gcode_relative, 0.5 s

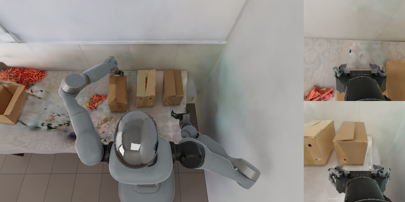R 391 -259 140, 82 5 -57, 6 -100 0, 102. L 706 248 146, 38 3 -93, 6 -100 -1, 82. Camera -127 -45 1298, 45 0 -89, 0 -100 0

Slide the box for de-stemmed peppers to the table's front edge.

T1 G91 G1 X0.0 Y0.0 Z0.0 A0.0 B0.0 C0.0 S101.8
T2 G91 G1 X-60.9 Y-5.7 Z1.1 A-0.2 B3.1 C-0.4 S82.1
